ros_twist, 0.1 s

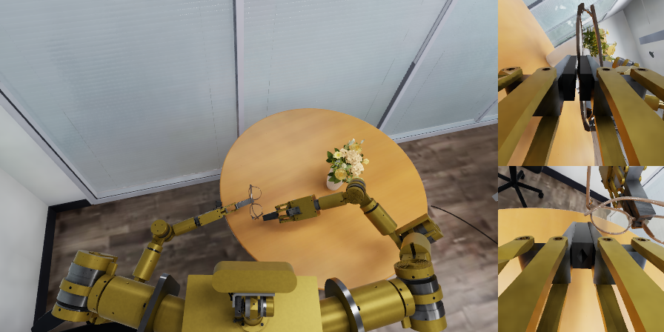R 373 -69 114, 2 80 -60, 86 29 43, 0. L 439 4 133, 37 -92 11, -47 -8 88, 4. Camera -145 14 1294, 55 0 -84, 1 -100 1

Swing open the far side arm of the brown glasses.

right_twist: {linear: {x: -0.026, y: 0.015, z: -0.021}, angular: {x: 0.00, y: 0.00, z: 0.00}}
right_gripper: {position: 0.000}
left_twist: {linear: {x: 0.000, y: 0.000, z: 0.000}, angular: {x: 0.00, y: 0.00, z: 0.00}}
left_gripper: {position: 0.000}
